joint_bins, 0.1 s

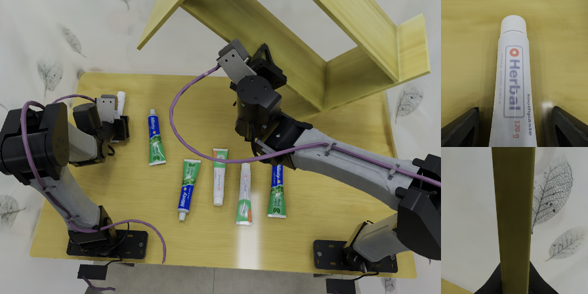R joints 55 90 64 23 62 -49, 364 -52 354, 99 -12 -2, -6 -62 78, 8. L joints 13 107 26 40 9 8, 376 366 13, 77 0 -64, 0 -100 0, 57. Camera -102 2 893, 41 4 -91, 5 -100 -2

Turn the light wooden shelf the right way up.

128 128 128 129 128 103 0 128 128 128 128 128 128 165
